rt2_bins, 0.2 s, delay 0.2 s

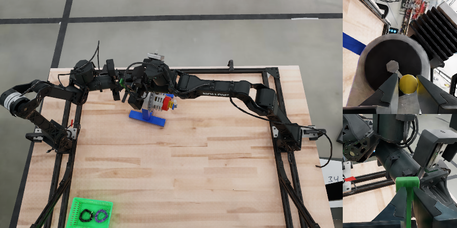R 182 174 247, 27 91 -32, 96 -28 0, 5. L 241 166 174, 21 -97 -13, 25 -7 97, 16. Camera -276 -16 1053, 38 2 -92, 0 -100 -3

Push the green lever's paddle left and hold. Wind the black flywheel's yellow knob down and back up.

0 128 128 128 128 128 128 241 126 128 119 128 128 128 240
